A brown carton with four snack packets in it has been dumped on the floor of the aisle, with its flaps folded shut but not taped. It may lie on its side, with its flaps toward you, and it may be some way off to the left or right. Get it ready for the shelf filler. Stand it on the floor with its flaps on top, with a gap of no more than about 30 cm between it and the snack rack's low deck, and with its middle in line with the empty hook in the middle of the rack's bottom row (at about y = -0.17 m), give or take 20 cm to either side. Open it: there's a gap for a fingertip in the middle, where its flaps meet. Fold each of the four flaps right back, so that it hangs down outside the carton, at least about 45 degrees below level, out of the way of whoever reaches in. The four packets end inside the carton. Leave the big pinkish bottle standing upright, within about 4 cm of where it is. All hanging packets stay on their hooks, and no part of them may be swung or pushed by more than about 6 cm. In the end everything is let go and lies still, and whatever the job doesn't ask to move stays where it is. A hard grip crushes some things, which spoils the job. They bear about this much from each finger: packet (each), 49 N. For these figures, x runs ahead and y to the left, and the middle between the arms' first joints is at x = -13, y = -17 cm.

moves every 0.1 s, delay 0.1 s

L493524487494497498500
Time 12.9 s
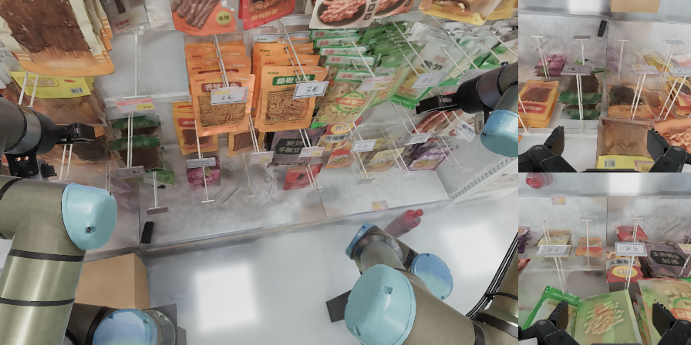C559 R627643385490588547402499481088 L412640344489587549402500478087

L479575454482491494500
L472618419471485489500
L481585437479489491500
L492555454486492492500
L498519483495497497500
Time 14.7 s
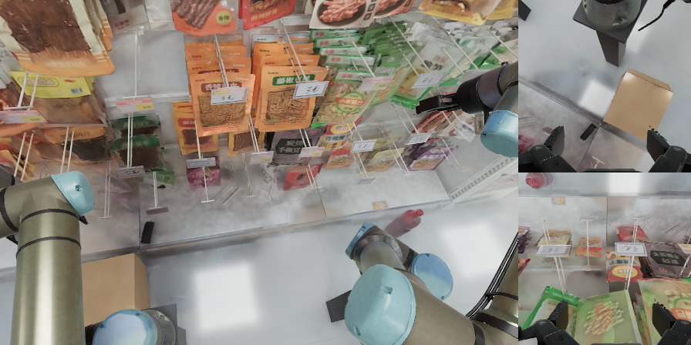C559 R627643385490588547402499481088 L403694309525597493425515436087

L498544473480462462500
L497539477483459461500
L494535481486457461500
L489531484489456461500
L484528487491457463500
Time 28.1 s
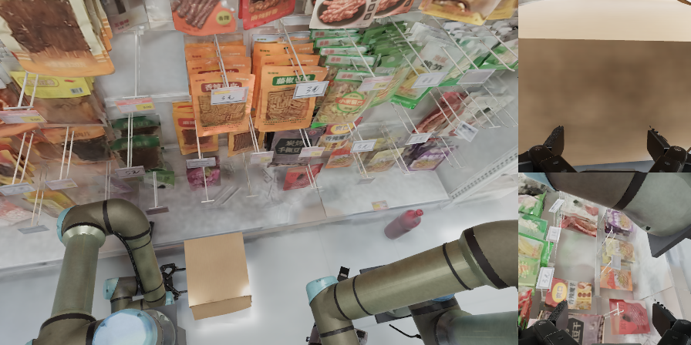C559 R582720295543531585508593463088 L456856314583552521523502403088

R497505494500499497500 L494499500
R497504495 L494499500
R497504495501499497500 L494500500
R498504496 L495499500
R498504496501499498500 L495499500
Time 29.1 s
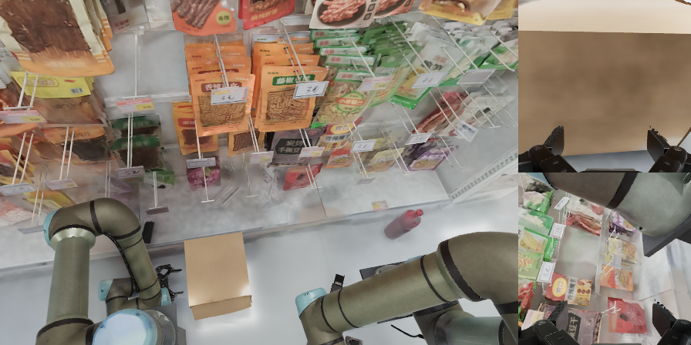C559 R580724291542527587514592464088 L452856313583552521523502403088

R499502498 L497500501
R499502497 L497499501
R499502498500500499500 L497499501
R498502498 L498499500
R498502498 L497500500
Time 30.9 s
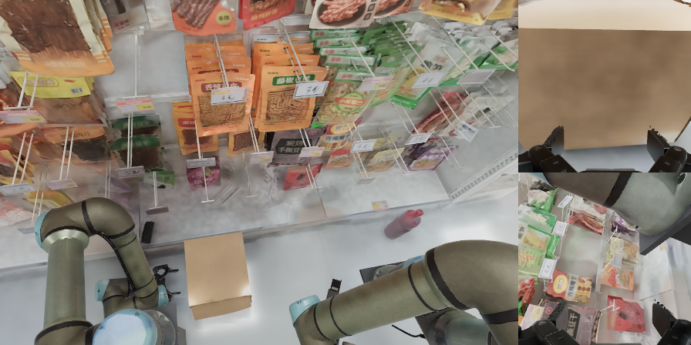C559 R578726288541525588517592466088 L449856313583552521523502403088

R452532488496496502500
R438544485496495503500
R427555482495494504500
R420568480496493505500
R417578478495492505500
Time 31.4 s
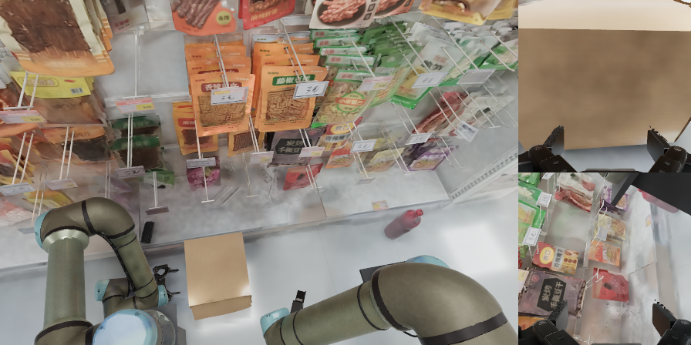C559 R553744282534532589516591461088 L449856313583552521523502403088

R417589478496491505500
R419598479495491505500
R425605480496491506500
R434609483496491506500
R444610486497490506500
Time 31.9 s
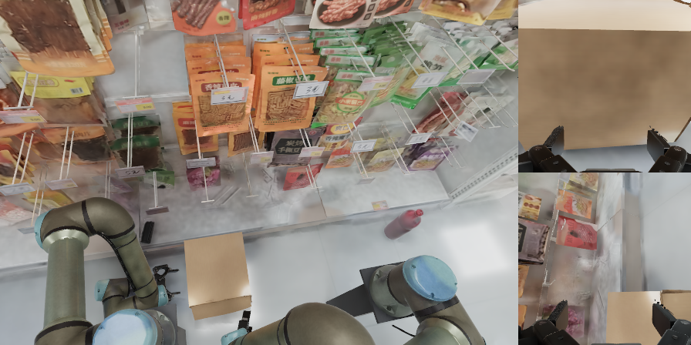C559 R516787272518541589513589457088 L449856313583552521523502403088

R456608489498491506500
R467603492499492506500
R478596496499493505500
R486586499499493504500
R493573501499494504500
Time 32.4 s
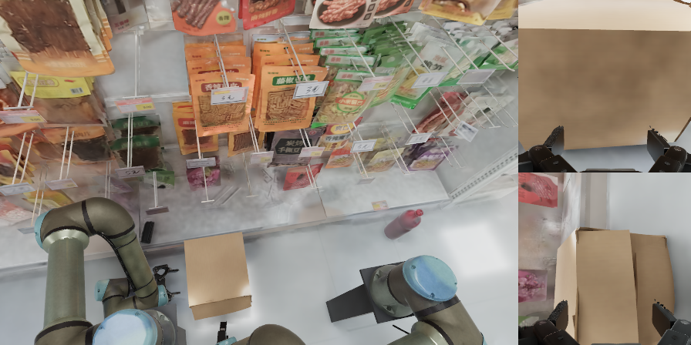C559 R499834268502545589510589455088 L449856313583552521523502403088

R498559501500495504500
R501543502500496503500
R502526501
R501511501
R500503500
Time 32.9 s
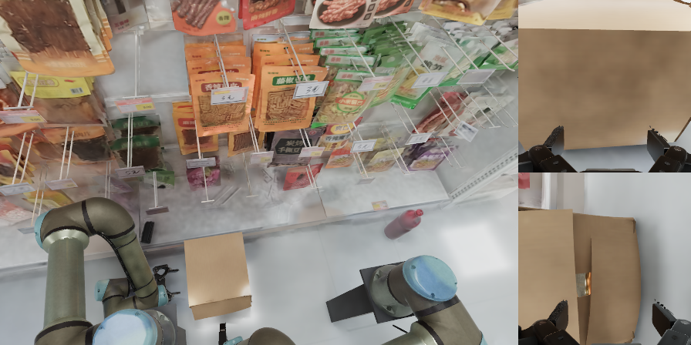C559 R498855269495545589509589455088 L449856313583552521523502403088

hold
hold
hold
R503501506500501499484
R504501512499502499484
R506502517498503498484
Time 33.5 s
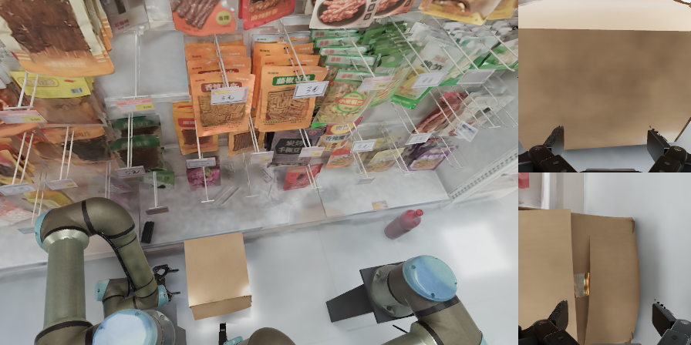C559 R499856269495545589509589455081 L449856313583552521523502403088

R503501513
R501501512499502499485
R500502513499502499485
R500504517499503498485
R502506517499503498500
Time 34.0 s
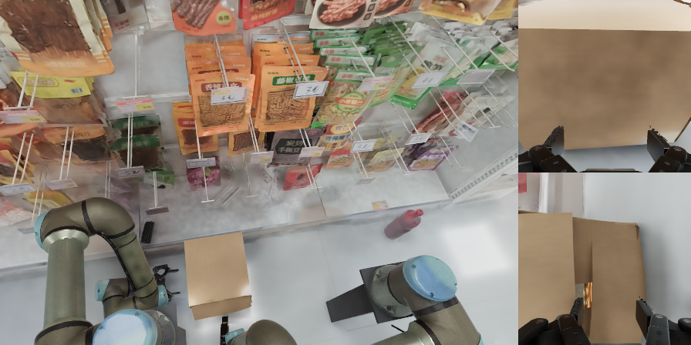C559 R500857276499547588510588453058 L449856313583552521523502403088

R502506517499502498500
R501504511
R500505510499501499500
R498507510499502500500
R498509514499503499500
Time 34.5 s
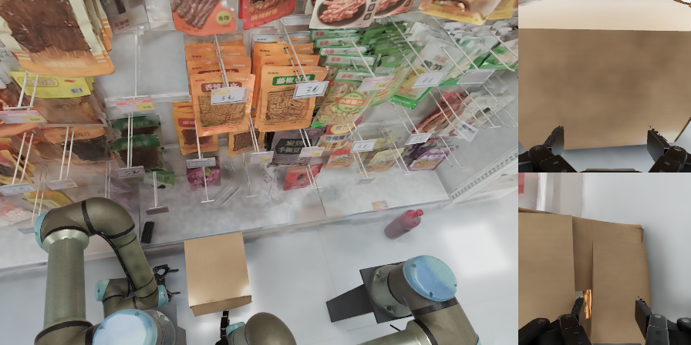C559 R500859281502548588510587452057 L449856313583552521523502403088

R497510514
R499506510
R498506510
R498506511
R497508514
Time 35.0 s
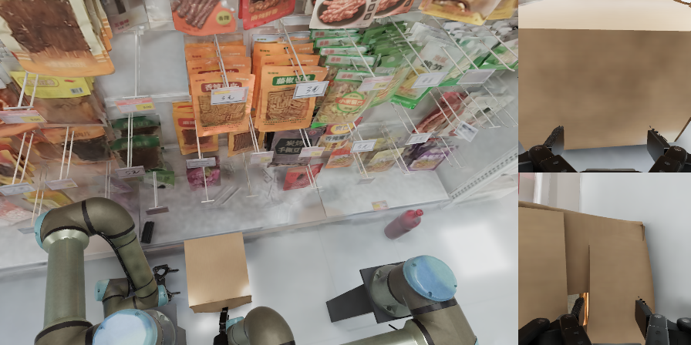C559 R500863286505549587510587451057 L449856313583552521523502403088

R497508514
R497508514
R497507513
R499505502498499500494
R501504492496498501494
